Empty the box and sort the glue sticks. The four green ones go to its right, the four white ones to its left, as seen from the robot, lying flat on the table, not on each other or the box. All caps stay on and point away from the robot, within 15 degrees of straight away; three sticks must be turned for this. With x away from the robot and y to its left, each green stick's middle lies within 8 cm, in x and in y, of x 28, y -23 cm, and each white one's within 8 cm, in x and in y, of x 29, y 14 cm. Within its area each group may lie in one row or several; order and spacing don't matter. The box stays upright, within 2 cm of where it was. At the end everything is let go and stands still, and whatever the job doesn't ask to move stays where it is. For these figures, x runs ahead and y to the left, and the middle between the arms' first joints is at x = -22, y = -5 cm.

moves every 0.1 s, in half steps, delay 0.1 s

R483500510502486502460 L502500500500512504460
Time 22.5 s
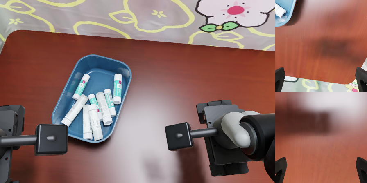C565 R541618274500600501490499600089e601531227 L448605267496600502511502401089e403520203

R466502523504472504460 L500500498497524506460
R449504533506466505460 L500500498497528508470
R442504539506468503471 L498498504499526508491
R455504528502476502487e475502534 L498500500497518506500e512476499
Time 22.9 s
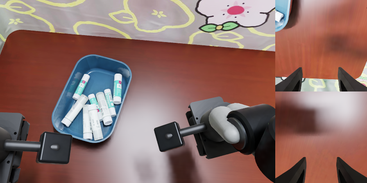C565 R532619280497600504471495595028e599532231 L449605266492600502494501400044e404518202

R453502530502480502500e470500535 L498498500498516504500e514474499
R446500539504480502500 L499492508502518504500
R432500542506476503500 L501492510503520506500
R453498528504484502500 L496500498498512504500
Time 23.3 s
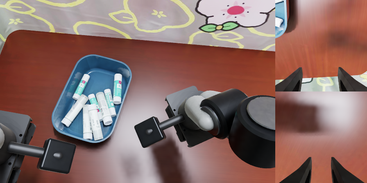C565 R522620285495600505457494590025e593535238 L450605267490599502482500402044e406516203

R457498532504484502500 L496500498496512504500
R450502539504480500500 L496500500497516506500
R435500548506478503500 L498500502499520506500e512480501
R453498528504484502500 L498500498498512504500e512480501
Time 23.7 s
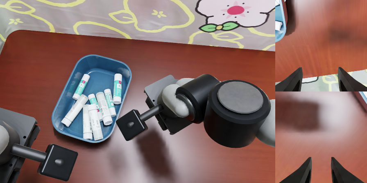C565 R512620292493600507446491584025e588538244 L450606265487599500471496404044e406515203

R457498528504484502500 L497492506500512504500
R450502535502480500500 L501492508500518504500
R435500546506478501500 L500498502497520506500
R453500526504486502500 L496500500500512504500
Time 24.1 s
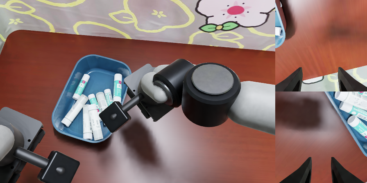C565 R503620299491599509436488576025e581541249 L451605267485599501461495408044e408513204

R456502524502484502500 L496502498498512504500
R450504535504480500500 L496500498496516504500
R436502544506478501500 L496500500495518506500e510486503
R452500521502484502500 L496500500497512506500e510486503
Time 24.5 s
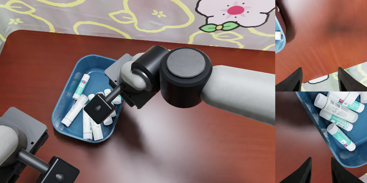C565 R493621305489599511427485566025e574545254 L451606266483599500451492413044e408512204

R456500524502486502500 L498496502500512504500
R450504535504482500500 L502496502498518504500
R437504544506478501500 L498498504497520506500
R452500521504484500500 L496500502498512504500
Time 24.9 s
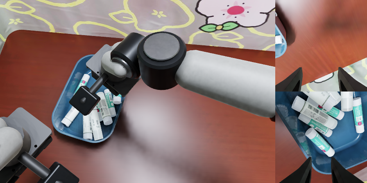C565 R484621312487598512419482556025e566547257 L452605266481598501442489419044e410511206

R458500518504484500500 L496500500498512504500
R461504524504482498500 L496500500495516506500
R461504528504484500500 L496498500495516506500
R464500517502486502500 L496498502498512504500
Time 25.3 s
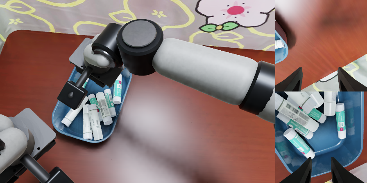C565 R476622316486598514413481546025e558549260 L453606266479598500435486426044e410511207

R475506514504484500500 L494498501497512506500
R483512514506484501500 L496498502497514506500
R483512510504486500500 L496498502498514504500
R485508511502488502500 L496498502498512504500
